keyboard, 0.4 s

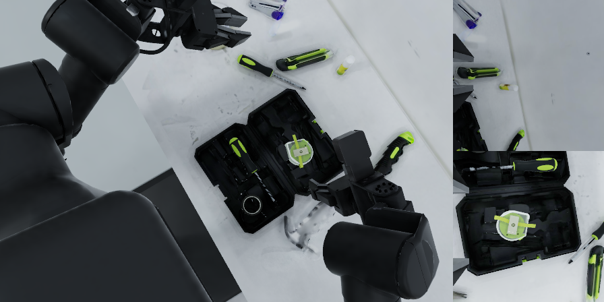R 218 715 62, -16 92 35, 91 0 41, 71. L 26 615 345, 82 54 18, 22 -2 -98, 27. Camera 859, 0 99 16, 100 0 0

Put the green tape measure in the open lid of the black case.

R> d1
